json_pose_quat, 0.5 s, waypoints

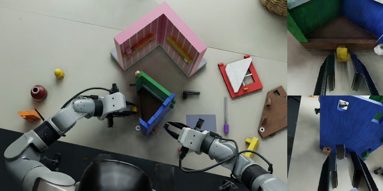R 221 -77 78, 29 87 -40, 95 -21 22, 13. L 262 37 24, 26 -82 -50, -95 -30 0, 16. Camera 77 -32 936, 25 5 -97, 20 -98 0
{"right": {"position": [0.221, -0.077, 0.078], "rotation": [0.265, -0.613, -0.568, -0.480], "gripper": 0.013}, "left": {"position": [0.262, 0.037, 0.024], "rotation": [0.296, 0.700, -0.511, 0.401], "gripper": 0.016}}

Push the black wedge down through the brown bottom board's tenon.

{"right": {"position": [0.198, -0.053, 0.074], "rotation": [0.322, -0.681, -0.406, -0.517], "gripper": 0.000}, "left": {"position": [0.264, 0.037, 0.024], "rotation": [0.299, 0.699, -0.514, 0.398], "gripper": 0.000}}
